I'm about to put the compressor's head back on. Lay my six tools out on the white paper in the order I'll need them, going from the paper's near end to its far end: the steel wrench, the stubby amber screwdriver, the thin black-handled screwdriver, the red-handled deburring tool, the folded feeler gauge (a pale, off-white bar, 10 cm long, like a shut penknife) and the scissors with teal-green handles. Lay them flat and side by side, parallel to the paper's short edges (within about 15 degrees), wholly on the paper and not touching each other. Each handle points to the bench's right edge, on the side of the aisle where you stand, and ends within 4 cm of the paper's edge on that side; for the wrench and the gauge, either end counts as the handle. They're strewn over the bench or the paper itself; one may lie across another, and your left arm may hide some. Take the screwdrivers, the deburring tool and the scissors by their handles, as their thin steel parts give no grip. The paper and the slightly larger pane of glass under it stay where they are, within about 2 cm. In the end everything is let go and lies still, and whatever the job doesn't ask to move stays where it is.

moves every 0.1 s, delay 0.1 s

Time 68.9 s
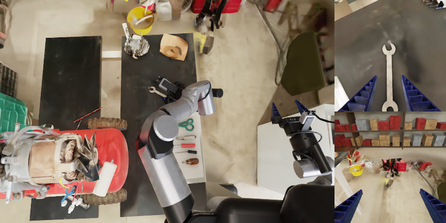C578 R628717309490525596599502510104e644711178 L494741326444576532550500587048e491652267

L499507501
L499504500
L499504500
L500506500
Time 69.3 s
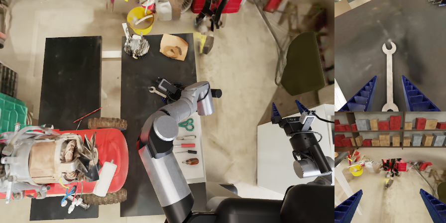C578 R628717309490525596599502510104e644711178 L494743326444577532550500587048e491653267

L500508500
L499507500
L499507500
L499504500
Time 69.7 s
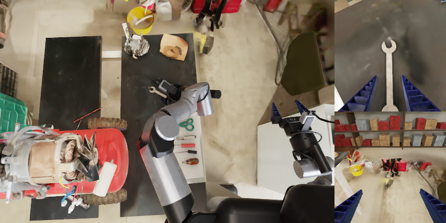C578 R628717309490525596599502510104e644711178 L494746326444577532550500587048e492655267

L499505500
L499506500
L500507499
L500505500
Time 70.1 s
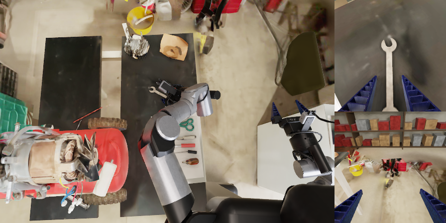C578 R628717309490525596599502510104e644711178 L494749326444577532550500587048e493657267

L499504500
L499503500
L500503500
L500503500
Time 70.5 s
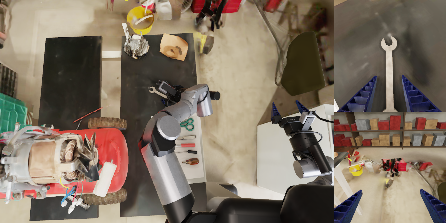C578 R628717309490525596599502510104e644711178 L494750326444577532550500587048e493657267

L499503500
L499503500
L500504499
L500500500
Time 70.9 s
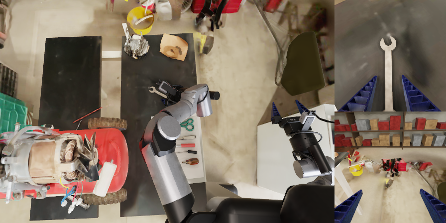C578 R628717309490525596599502510104e644711178 L494750326444576532550500587048e494658267

hold
hold
hold
L500500500500500500460
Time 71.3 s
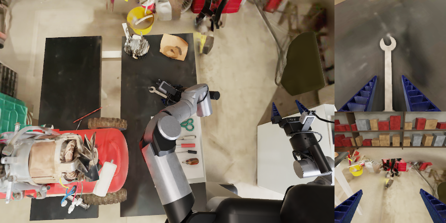C578 R628717309490525596599502510104e644711178 L494750326444576532550500587048e494658267

L500500500500500500460
L500500500500500500467
L500500500500500500468
L500500500500500500468
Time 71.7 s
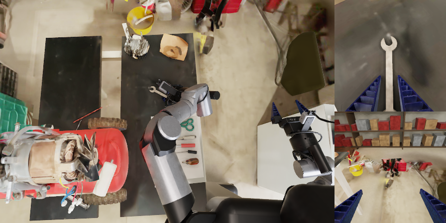C578 R628717309490525596599502510104e644711178 L494750326444576532550500587033e494658267

L500500500500500500468
L500492499
L500485499
L501473496
L503466491500500501490
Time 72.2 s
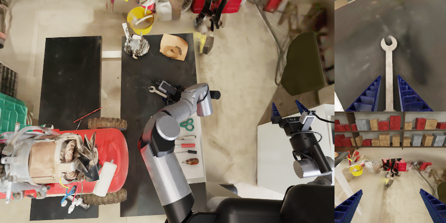C578 R628717309490525596599502510104e644711178 L494746325444577531549501587033e492655267

L503477495
L503493500
hold
hold
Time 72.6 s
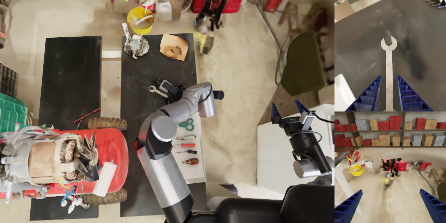C578 R628717309490525596599502510104e644711178 L495740323443576531550501587033e490650267

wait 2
L503493487500498500490
L506487473500497499490
L507489478500498499490
L507494477499497499490
L508496469499495499490
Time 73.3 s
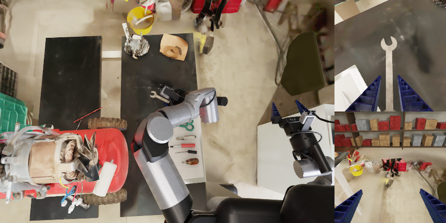C578 R628717309490525596599502510104e644711178 L497736314442577529545501589033e488648266

L509495466499495499490
L507497479
L506498479500496499490e503490501
L506499470500493499490e505489502
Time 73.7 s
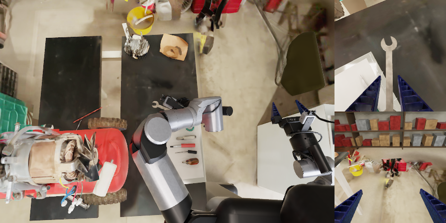C578 R628717309490525596599502510104e644711178 L500735303442578524539501592033e487647266

L508499467499495500490
L505499479
L506500478499497500490
L507499470500493500490
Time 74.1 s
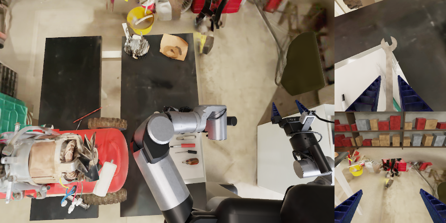C578 R628717309490525596599502510104e644711178 L502735291440578518532502595033e488644266

L510500465499494499490e508494503
L506500478499497499490e507491502
L505500479499497500490
L507500470499494500490
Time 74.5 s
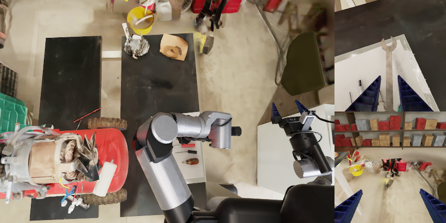C578 R628717309490525596599502510104e644711178 L505735280440579513523502597033e490643267

L509500465499494500490
L505500478499496500490
L505501477499497500490e511495503
L507500470500494501490e515494504
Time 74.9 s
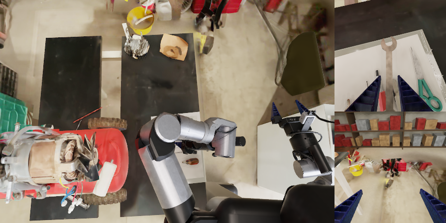C578 R628717309490525596599502510104e644711178 L507735268439579507515503599033e493644268

L508500466499494501490
L505500479499497500490
L505500478499497500490
L507500469499494501490
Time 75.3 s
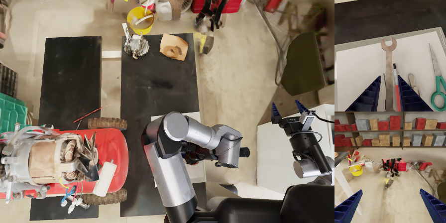C578 R628717309490525596599502510104e644711178 L510735256438578501505503600033e499644269

L509501464499494501490e519502504
L505500478499496500490e514497503
L504501479499497501490
L506504470500494502490
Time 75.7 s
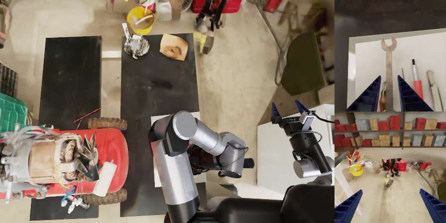C578 R628717309490525596599502510104e644711178 L512735246437578496498504600033e503645270

L508505464499494501490
L505503478499497500490
L504513484498498500490
L504523481499496501490
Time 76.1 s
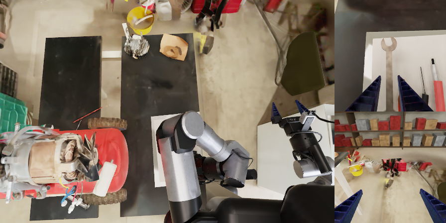C578 R628717309490525596599502510104e644711178 L515737235437577491491504600033e509650271

L501524486
L500520495
L499514499
L499510498
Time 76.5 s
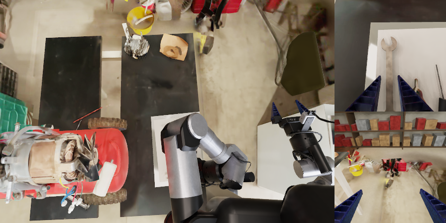C578 R628717309490525596599502510104e644711178 L516746231436576489488504599033e512657270

L500505499500500500514
L500502499500500500508e495509498
L500501500500500500506e494508498
hold
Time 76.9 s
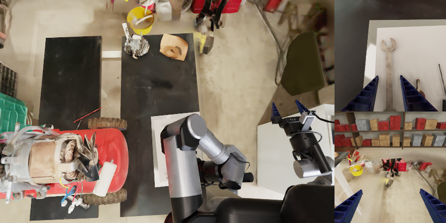C578 R628717309490525596599502510104e644711178 L516748231436576489489504599041e512660270

L500492501
L500484501
L500469502
L500457503
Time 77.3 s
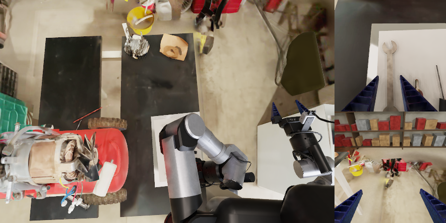C578 R628717309490525596599502510104e644711178 L515741230436576488488505599041e511655270

L514458515500501499540
L527463526500501499540e516455500
L520480519502500499540e514467499
L507495509503500499525
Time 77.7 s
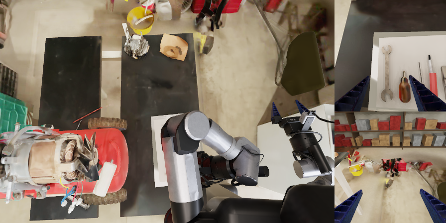C578 R628717309490525596599502510104e644711178 L521727236436576488489506599081e512644271

L500501500500500500513
hold
hold
hold
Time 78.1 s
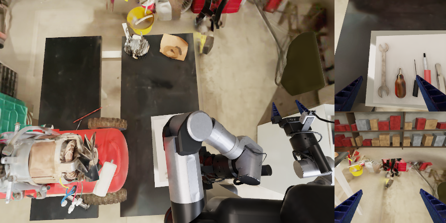C578 R628717309490525596599502510104e644711178 L522726237436576489489504599100e513641271

hold
hold
hold
hold
